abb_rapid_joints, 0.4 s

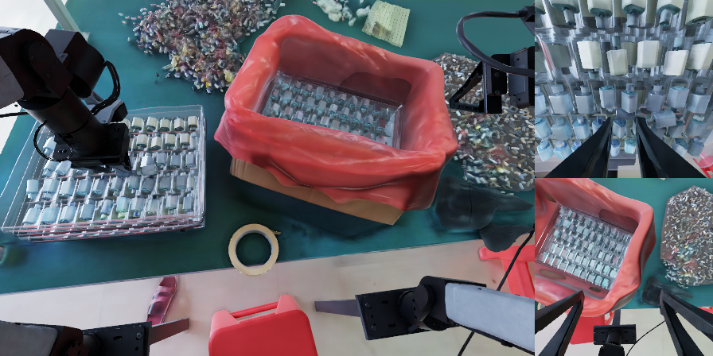R joints -13 77 98 -83 -5 -11, 276 -354 302, 47 -1 -88, -1 -100 0, 98. L joints -10 99 82 -71 0 -10, 315 253 116, 2 0 -100, -1 -100 0, 33. Camera 50 16 550, 44 -11 -89, -11 -99 6
T_ROB_R: MoveAbsJ [-12.8,76.8,97.8,-83.4,-5.4,-10.6], vmax, fine, tool0;
T_ROB_R: g_MoveTo 98.2;
T_ROB_L: MoveAbsJ [-10.0,99.5,82.0,-71.3,0.2,-9.6], vmax, fine, tool0;
T_ROB_L: g_MoveTo 33.2;

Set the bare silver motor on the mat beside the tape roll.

T_ROB_L: MoveAbsJ [-10.1,100.7,80.1,-69.5,-0.1,-9.8], vmax, fine, tool0;
T_ROB_L: g_MoveTo 34.7;
